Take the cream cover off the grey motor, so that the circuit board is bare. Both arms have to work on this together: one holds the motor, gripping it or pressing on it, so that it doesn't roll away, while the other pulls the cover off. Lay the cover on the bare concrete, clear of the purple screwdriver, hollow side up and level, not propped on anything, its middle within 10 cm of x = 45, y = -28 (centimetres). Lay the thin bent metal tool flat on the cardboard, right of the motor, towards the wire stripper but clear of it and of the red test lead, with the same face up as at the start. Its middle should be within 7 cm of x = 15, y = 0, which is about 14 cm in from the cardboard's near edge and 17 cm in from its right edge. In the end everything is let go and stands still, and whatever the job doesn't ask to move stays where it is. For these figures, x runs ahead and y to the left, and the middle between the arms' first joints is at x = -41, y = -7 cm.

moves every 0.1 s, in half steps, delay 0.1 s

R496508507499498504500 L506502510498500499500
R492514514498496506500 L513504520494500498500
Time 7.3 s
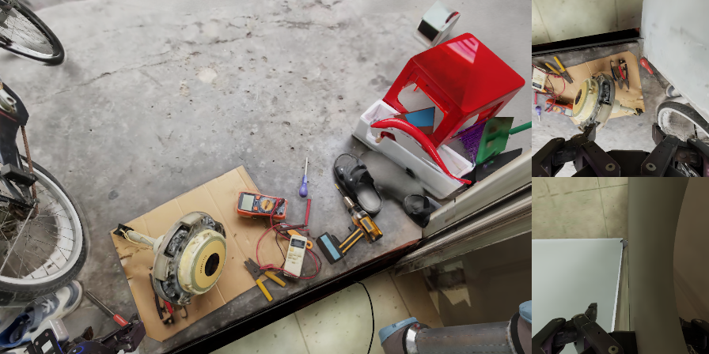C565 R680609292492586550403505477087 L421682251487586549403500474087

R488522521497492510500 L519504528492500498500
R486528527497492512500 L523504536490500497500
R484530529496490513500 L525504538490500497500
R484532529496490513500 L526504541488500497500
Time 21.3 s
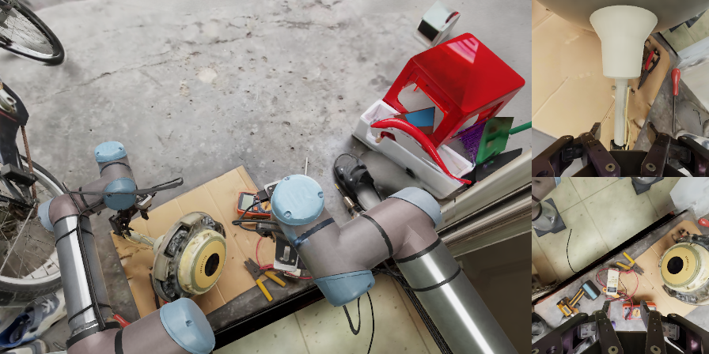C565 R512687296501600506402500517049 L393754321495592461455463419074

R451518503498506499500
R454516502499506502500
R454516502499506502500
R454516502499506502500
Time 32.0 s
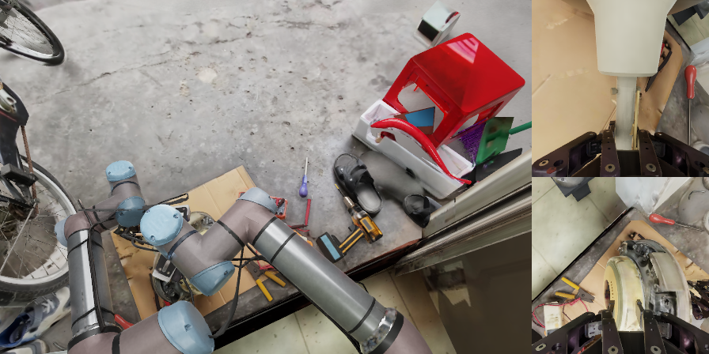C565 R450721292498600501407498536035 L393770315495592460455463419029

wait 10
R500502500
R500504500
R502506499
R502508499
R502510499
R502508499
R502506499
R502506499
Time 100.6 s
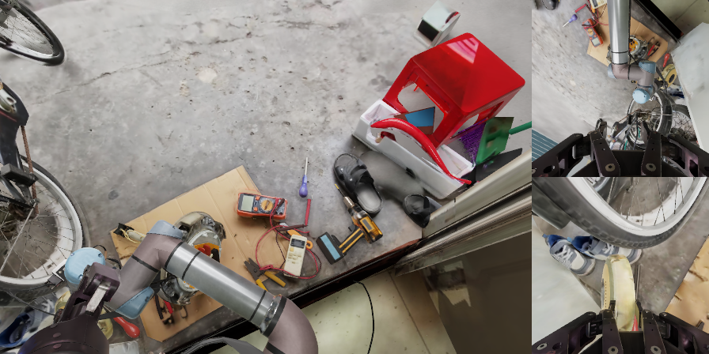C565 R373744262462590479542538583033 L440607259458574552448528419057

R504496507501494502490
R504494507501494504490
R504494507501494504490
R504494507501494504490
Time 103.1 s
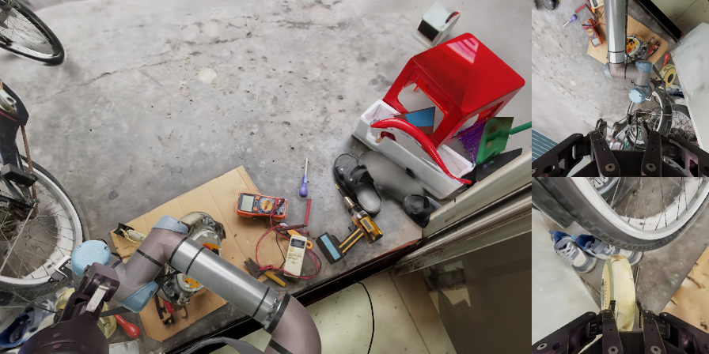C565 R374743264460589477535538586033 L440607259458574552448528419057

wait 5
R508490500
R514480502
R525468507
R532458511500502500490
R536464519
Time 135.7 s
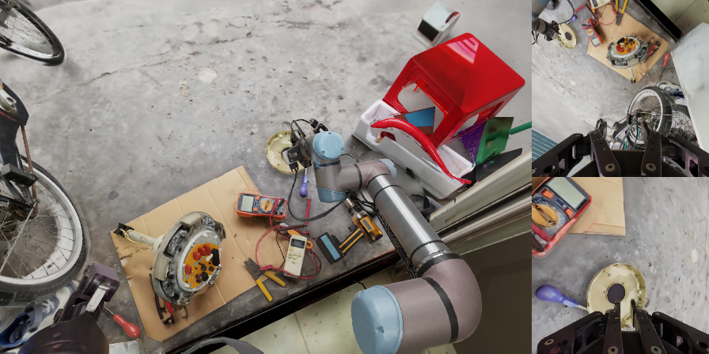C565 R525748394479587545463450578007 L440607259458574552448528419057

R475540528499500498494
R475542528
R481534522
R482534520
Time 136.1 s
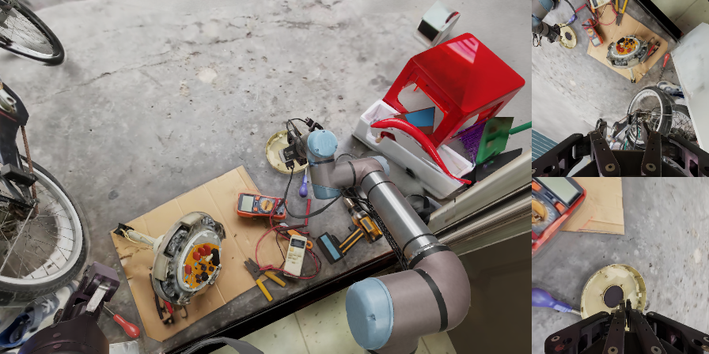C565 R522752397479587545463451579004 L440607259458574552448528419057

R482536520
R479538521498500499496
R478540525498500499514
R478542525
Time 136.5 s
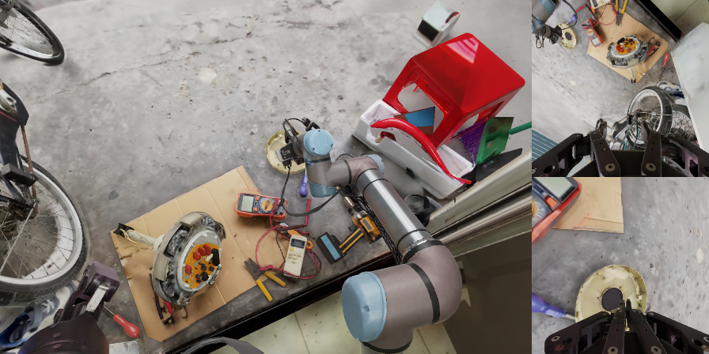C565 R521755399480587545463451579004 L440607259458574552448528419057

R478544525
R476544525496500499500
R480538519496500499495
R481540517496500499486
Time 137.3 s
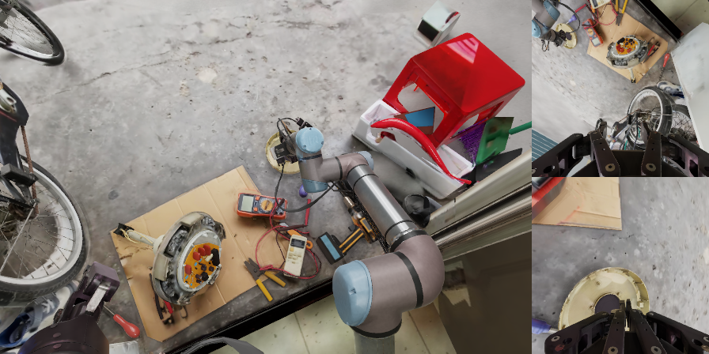C565 R516764405480588543462452579004 L440607259458574552448528419057

R484544514
R484544512
R483546510
R483548510
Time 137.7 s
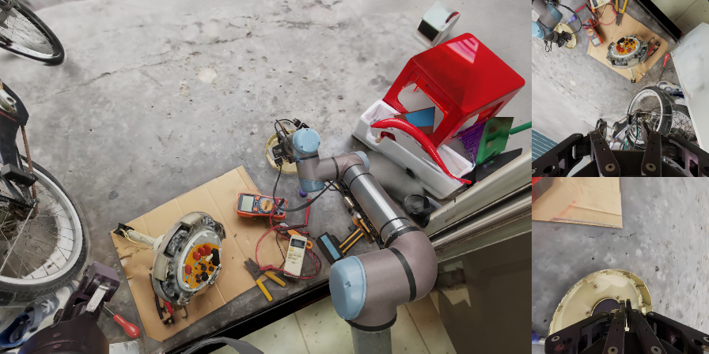C565 R515768407480588543462453579004 L440607259458574552448528419057

R483550508
R484546506
R476540506
R467532505
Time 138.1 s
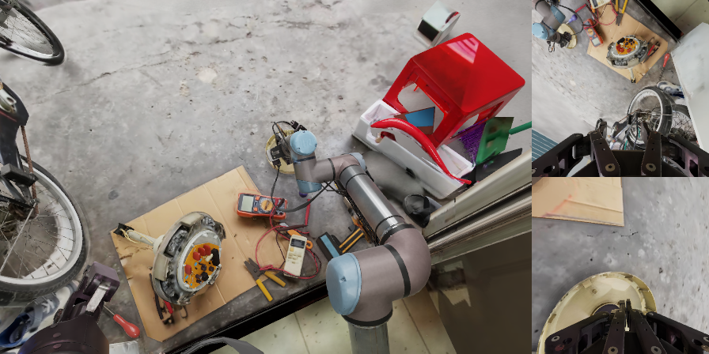C565 R513773408480588543462453579004 L440607259458574552448528419057

R463524504
R457518505
R456514502
R458512501
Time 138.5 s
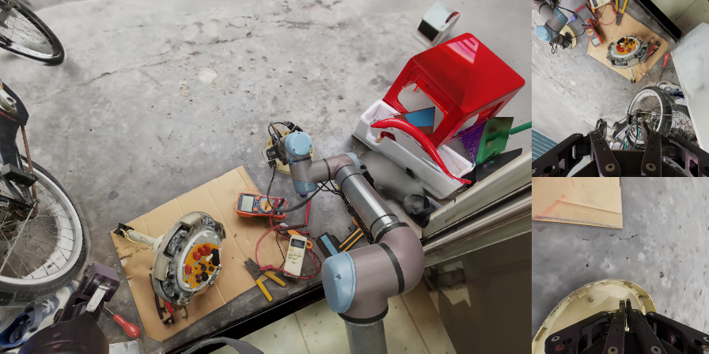C565 R508775409480588543462452579004 L440607259458574552448528419057

R456510500
R454508502
R458508501
R458508501
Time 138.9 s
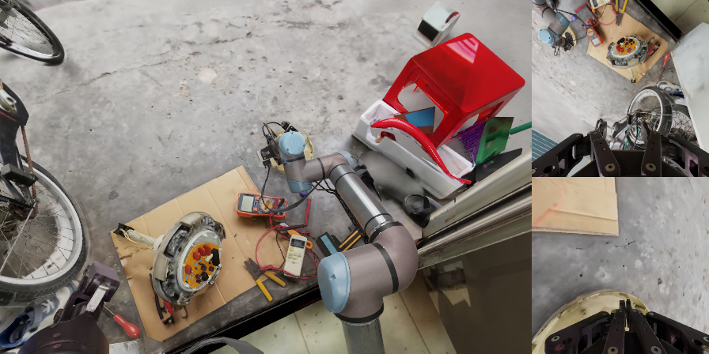C565 R504775409480588543462452579004 L440607259458574552448528419057

R460508501
R461508499
R467508499
R469498498
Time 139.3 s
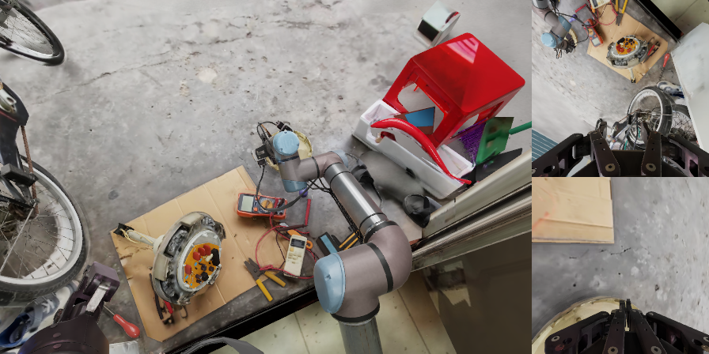C565 R500775409480588543462452579004 L440607259458574552448528419057

R470490496
R482468491
R493450488
R499454487
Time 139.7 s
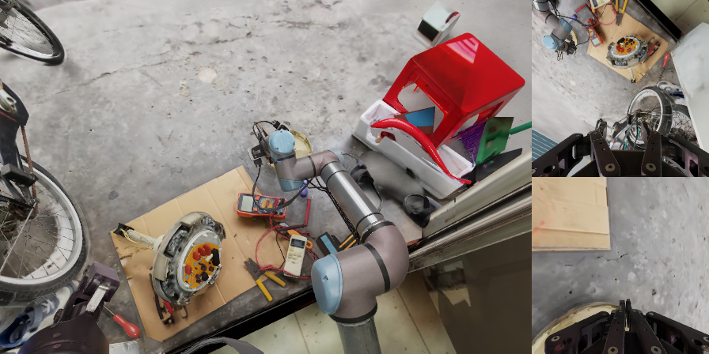C565 R497773409480588543462453580004 L440607259458574552448528419057

R502458492
R502476492
R502490494
R499496496
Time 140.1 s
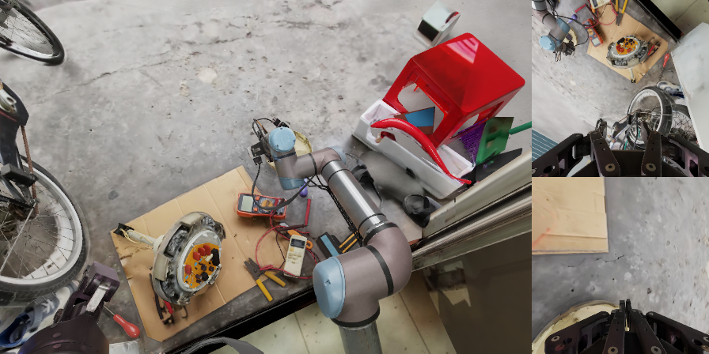C565 R497768408480588543462453579004 L440607259458574552448528419057

hold
hold
hold
R499502498490540520524
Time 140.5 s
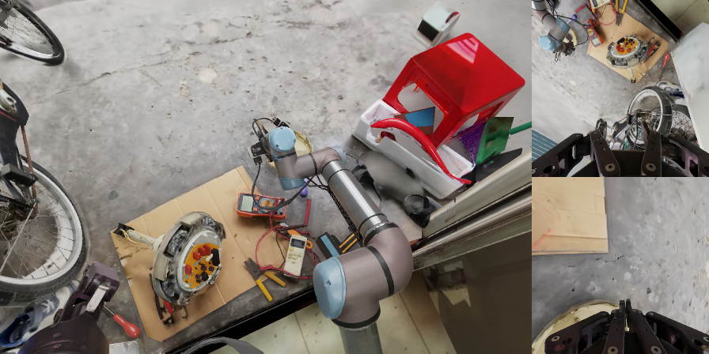C565 R497768408480588543463453580004 L440607259458574552448528419057

R499502498483580539524
R499502498474616557524
R500500500468642568524
R498500499464654575515
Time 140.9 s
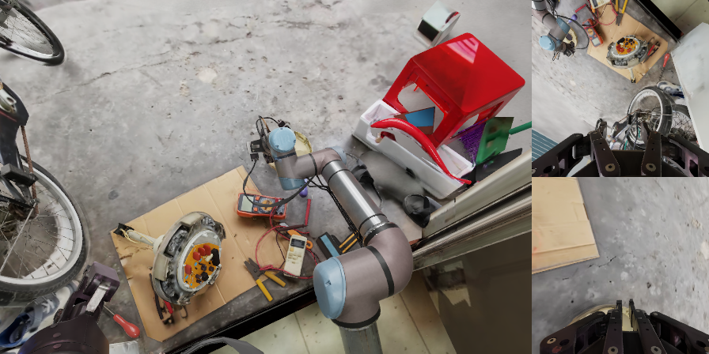C565 R497768408480588543499456590027 L440607259458574552448528419057

R498498499463660579500
R498498499463664581500
R498498499462668583500
R502504492471640565500
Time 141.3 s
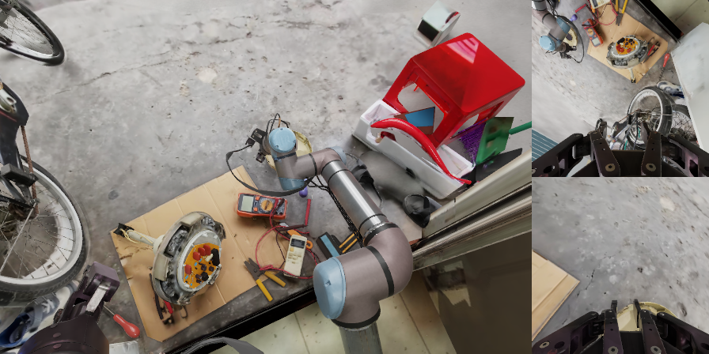C565 R497768408480588543562478575028 L440607259458574552448528419057

R504508485480612548500
R507514477487582532500
R507516475493556517500
R505514474495536509500
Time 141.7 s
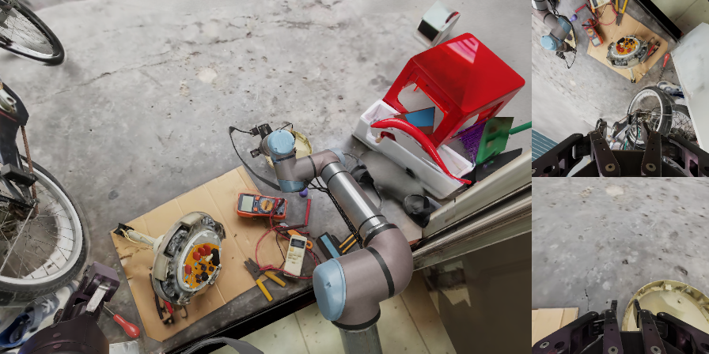C565 R498769406482588544591498541028 L440607259458574552448528419057

R504516478499524504500
R503516482499518502500
R502518484500512500500
R502518486500510500500
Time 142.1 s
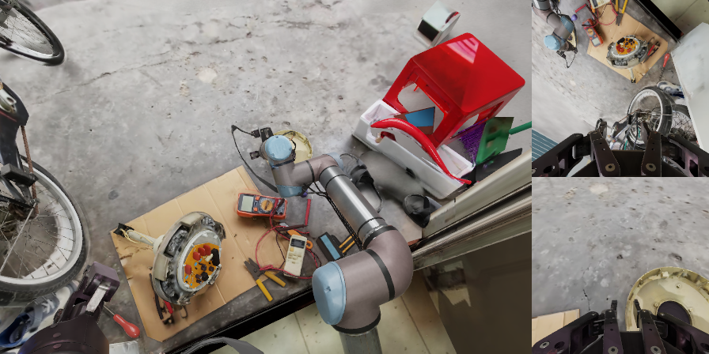C565 R499771403486588545595500531028 L440607259458574552448528419057

R503516488500508500500
R503516490500508500500
R503514490500508500500
R500510494
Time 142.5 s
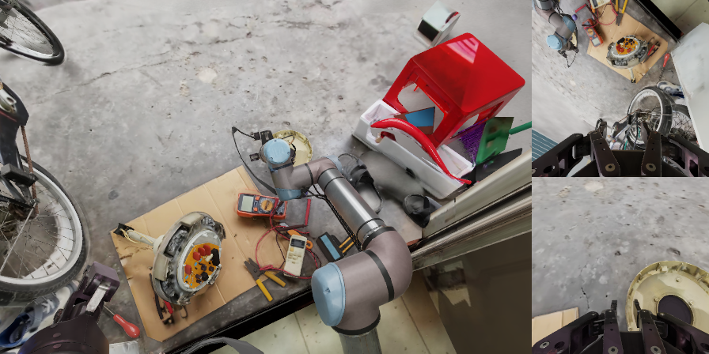C565 R499773402487588545596500528028 L440607259458574552448528419057

R499510496
R499510498
R499510498
R499512498
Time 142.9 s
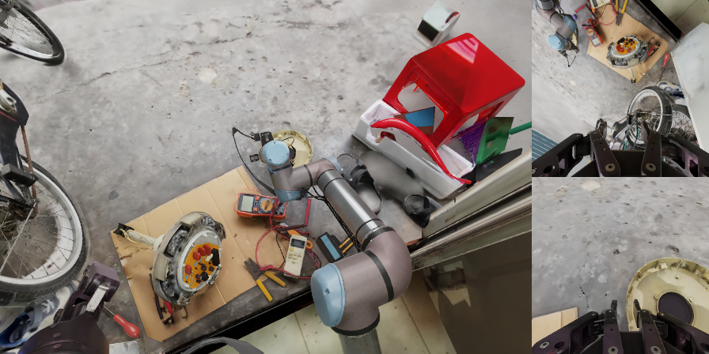C565 R499774402488588545597500526028 L440607259458574552448528419057

R499514498
R499516498
R499518498
R499518498
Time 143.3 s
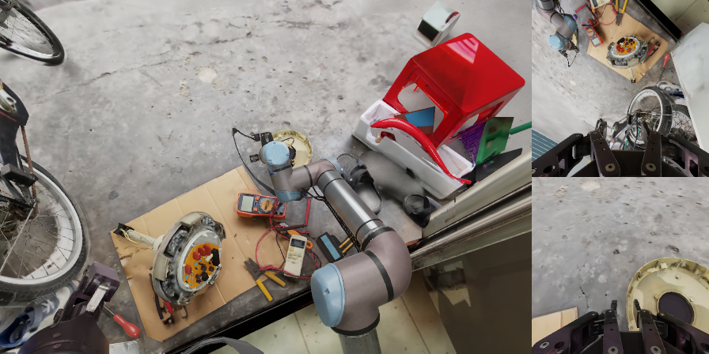C565 R499774402488588546597500526028 L440607259458574552448528419057

R499518498
R498518499
R500518500
R500518500
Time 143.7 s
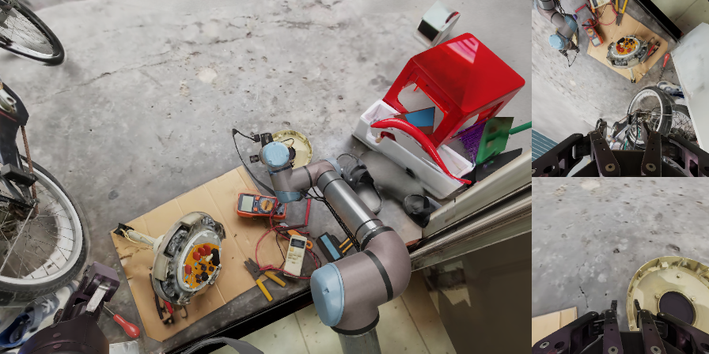C565 R499775402488588546597500526028 L440607259458574552448528419057

R501518498
R501516498
R501514498
R501514498
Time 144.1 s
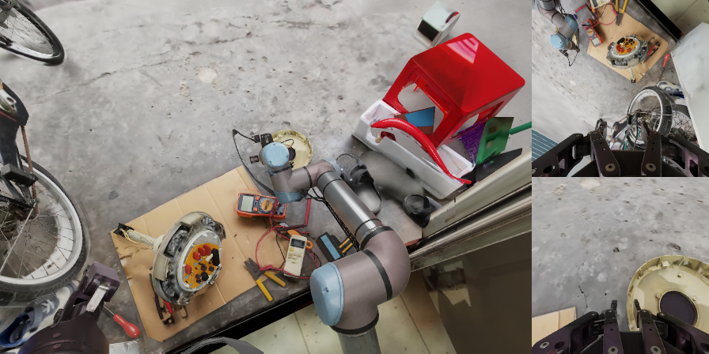C565 R499776402488588546597500526028 L440607259458574552448528419057

R500512500
R500510500
R500508500
R498506499
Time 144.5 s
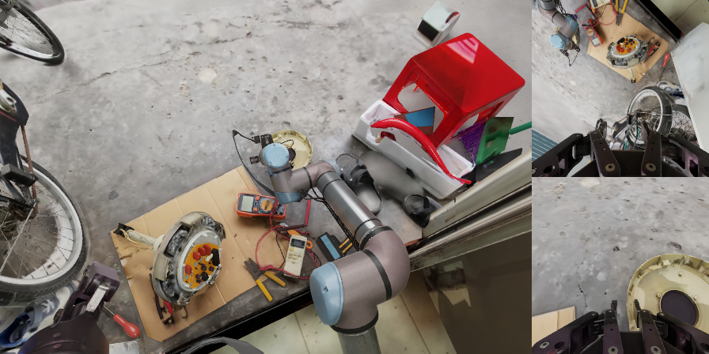C565 R499777402488588545597500526028 L440607259458574552448528419057

R498504499
hold
hold
hold
R500500500500500500472
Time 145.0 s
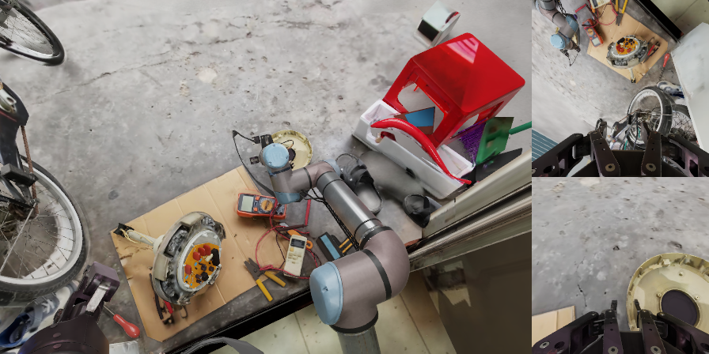C565 R499778401488588545597500526028 L440607259458574552448528419057

R500500500500500500472
R500500500500500500472
hold
R500500500500500500481
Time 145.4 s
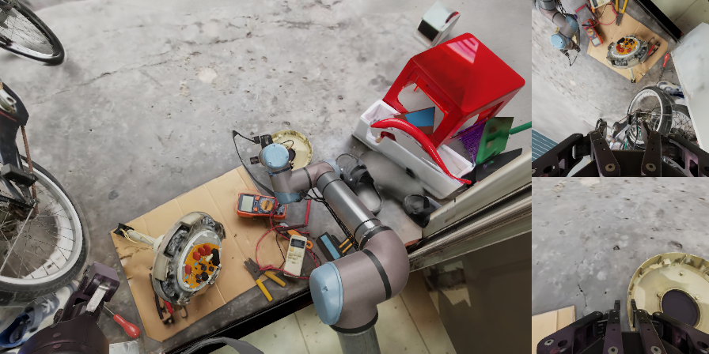C565 R499777402488588545597500526007 L440607259458574552448528419057

R500500500500500500493
R500500500500500500493
R500500500500500500493
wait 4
R492500500
R485500500
R479498500
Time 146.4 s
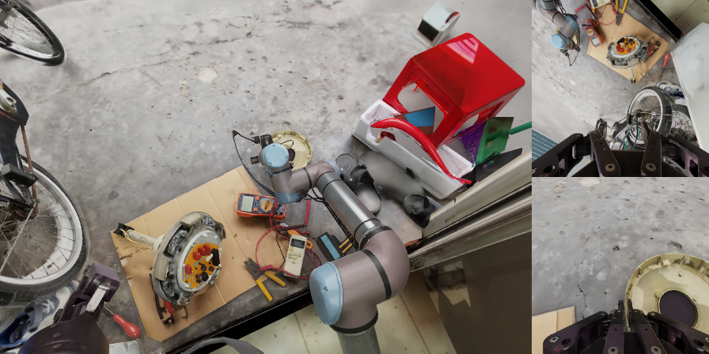C565 R499777402488588546597500526007 L440607259458574552448528419057

R477500500
R479500500
R481500501
R481500501
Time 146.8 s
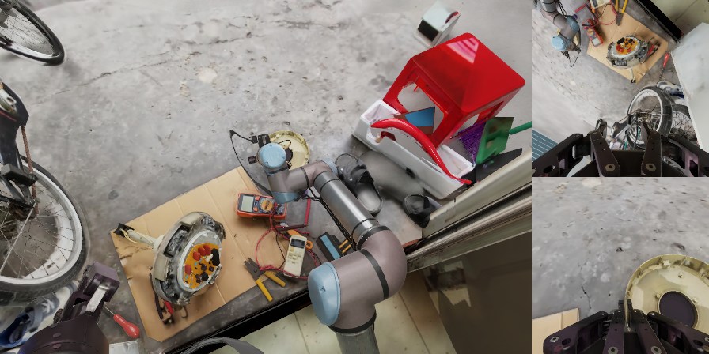C565 R496777402488588546597500526007 L440607259458574552448528419057

R482502499
R482502499
R482502499
R484502500
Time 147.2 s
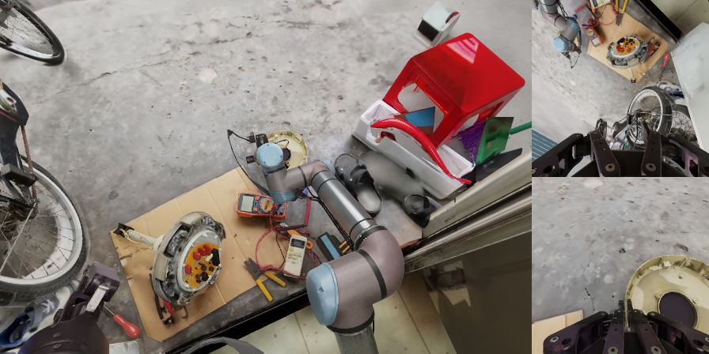C565 R494777402488588546597500526006 L440607259458574552448528419057

R485502500
R488502499
R488502499
R490504499
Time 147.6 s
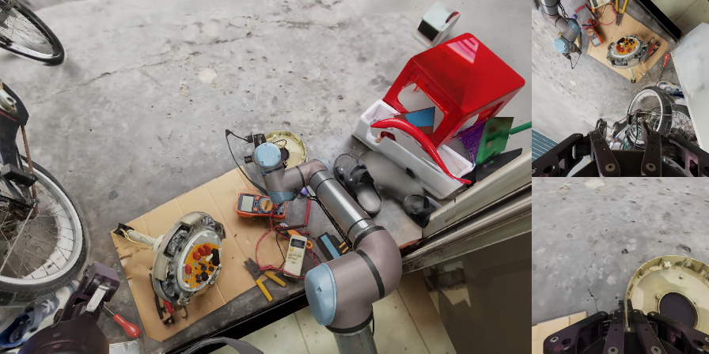C565 R493777402488588546597500526006 L440607259458574552448528419057

R490504499
R490504499
R490504499
R490504499
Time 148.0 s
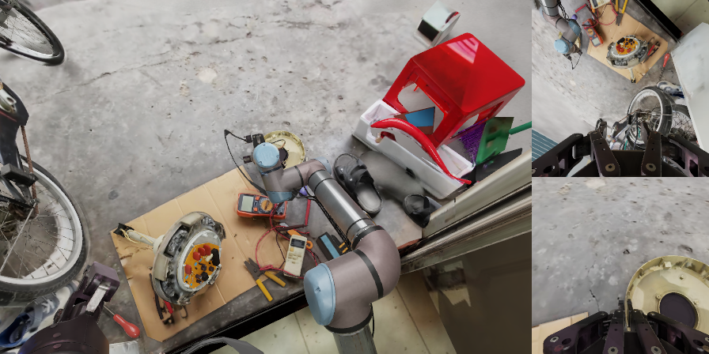C565 R492777402488588546597500526007 L440607259458574552448528419057

R490504499
R490502499
R490502499
R490502497
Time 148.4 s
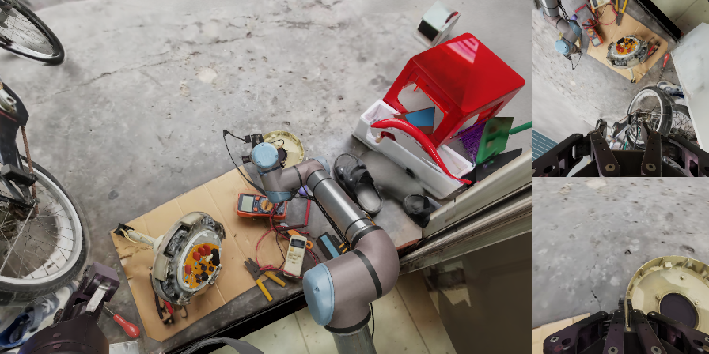C565 R491777402488588546597500526007 L440607259458574552448528419057

R490504497
R492504498
R494504498
R496504499
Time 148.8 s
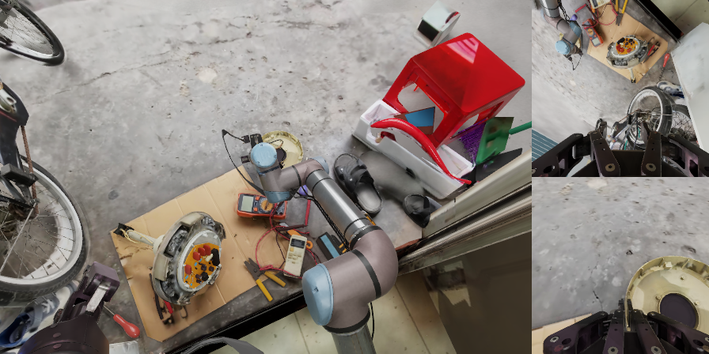C565 R490777402488588546597499526007 L440607259458574552448528419057

R496502499
R499502498
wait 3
R499502498499500502521
R499502498499500502521
R499502498499500502521
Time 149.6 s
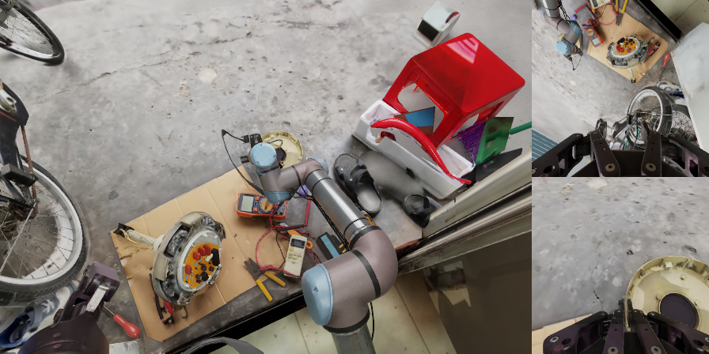C565 R490777402488588546597500526007 L440607259458574552448528419057

R499502498500500500521
R500500500500500500516
hold
hold
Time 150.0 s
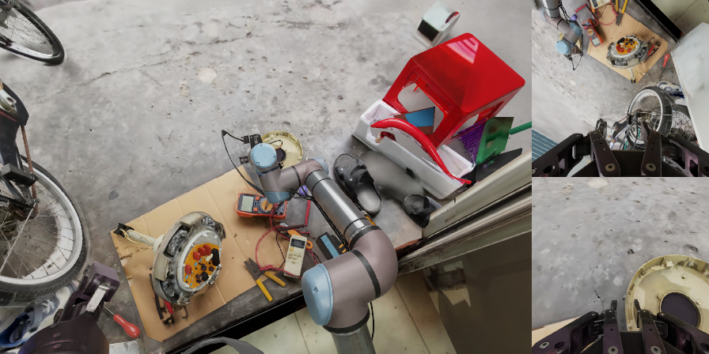C565 R489778402488588545597500526028 L440607259458574552448528419057

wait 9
R505454491
R507408481498500499500
R511362474496502499500
R515328469494502498500
R511362474494502498500
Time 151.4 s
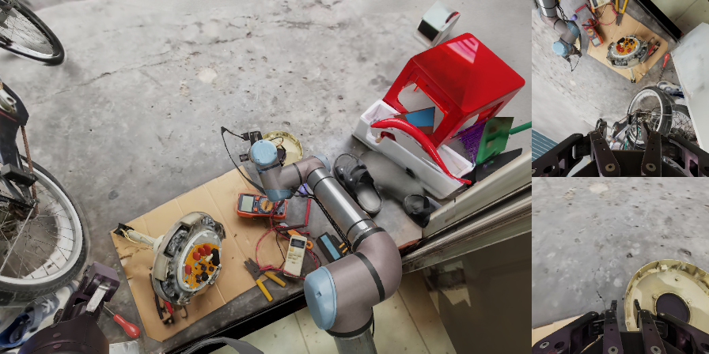C565 R491765400488589544597500526028 L440607259458574552448528419057

R514352473494502498500
R514344471494502498500
R520330464494504498513
R516362471494502498513
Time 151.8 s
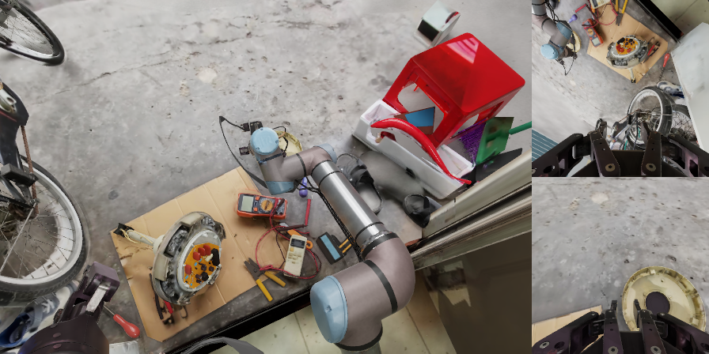C565 R492750397489590542597500525028 L440607259458574552448528419057

R519354468494502498513
R523350463494502498513
R526334458492502500505
R522364465494502500500
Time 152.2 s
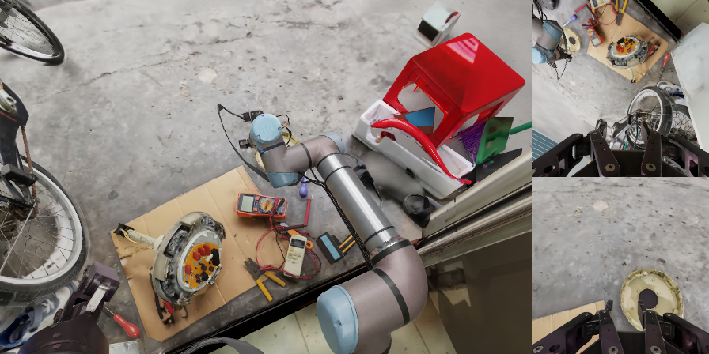C565 R494733393491591539597499524041 L440607259458574552448528419057

R526358460494500500500
R529352454493500502500
R534338445491498502500
R529368454493498502500
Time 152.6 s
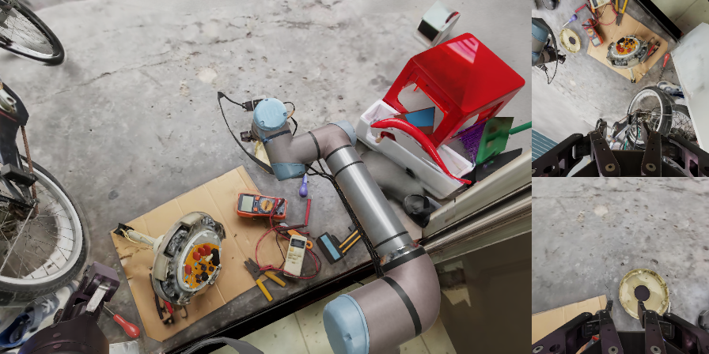C565 R497716388491593536597500524041 L440607259458574552448528419057

R531362449493498502500
R535358443491496504500
R539344434491496504500
R532374447493496504500
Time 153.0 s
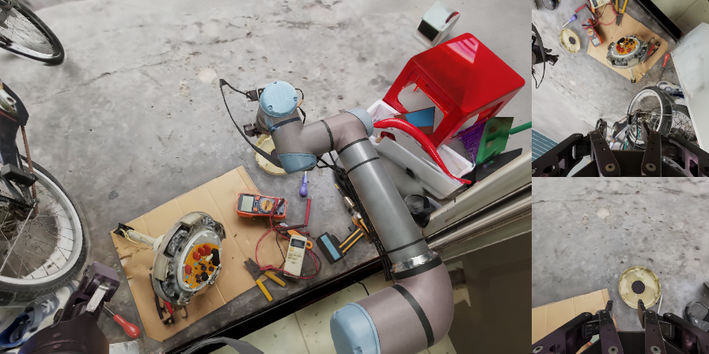C565 R501699381489594533597502525041 L440607259458574552448528419057

R534368439493496504500
R537364434492494506500
R540350424492492508500
R534378439493492509500
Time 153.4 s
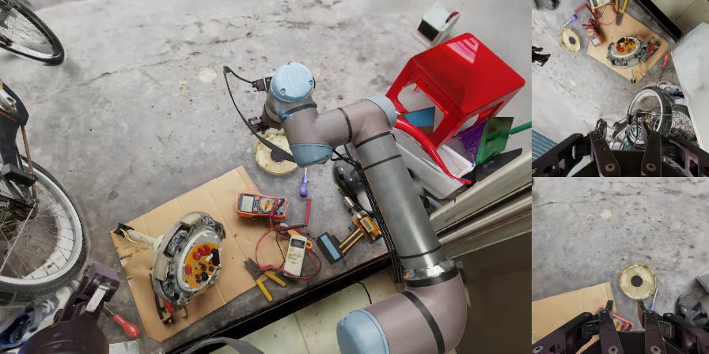C565 R505684374487595529596505527041 L440607259458574552448528419057

R535372433493492509500
R537368427492490512500
R540354416492486514500
R534382431494488513500
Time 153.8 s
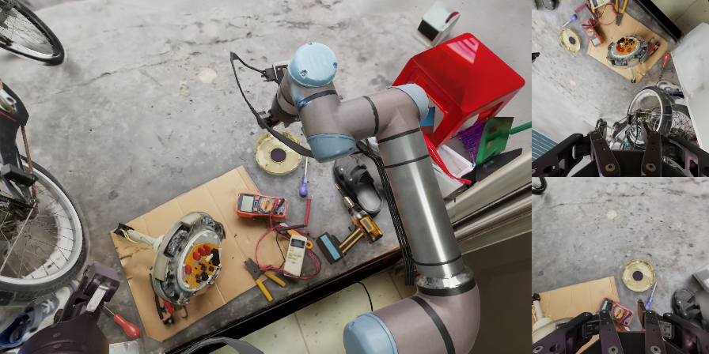C565 R510666365481595525594511531041 L440607259458574552448528419057

R533376426496486515500
R535370420495484517500
R539356413495482524500
R530382430497486520500
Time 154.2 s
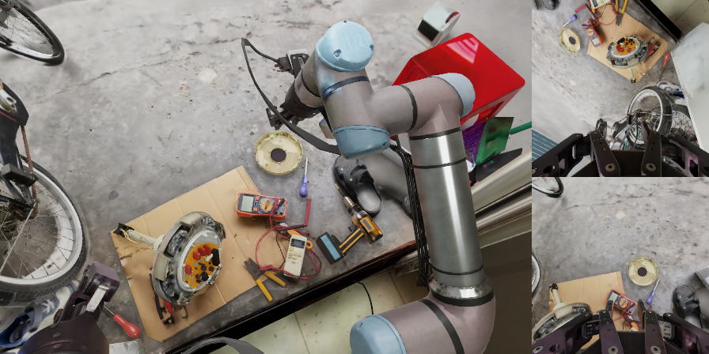C565 R513654357474594521592517536041 L440607259458574552448528419057

R532376424500484523500
R532368422501484527500
R536354415503480532500
R530382431505484528500
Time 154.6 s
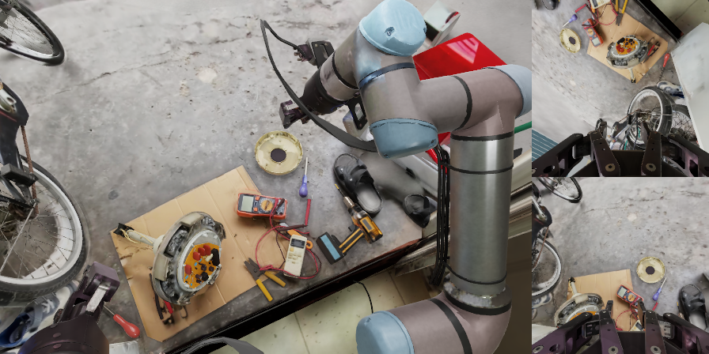C565 R517639348463591518587526542041 L440607259458574552448528419057

R531374428508484531500
R531366426511484534500
R535350419514486539500
R529378435512488532500
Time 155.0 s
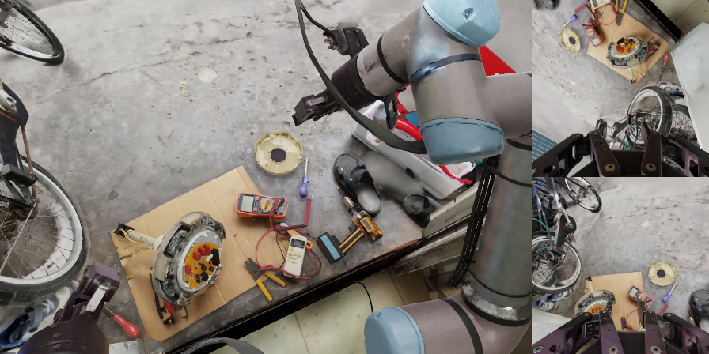C565 R521623340450585518579536549041 L440607259458574552448528419057

R532370432515490535500
R534364433520492539500
R538348425525492544500
R543336421530494548500
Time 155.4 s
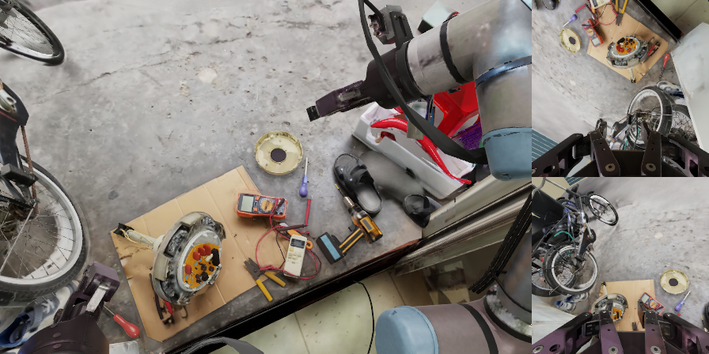C565 R524607331437575521571544555041 L440607259458574552448528419057

R534370439525496538500
R536368437528498539500
R539364436530502540500
R547350430536504543500
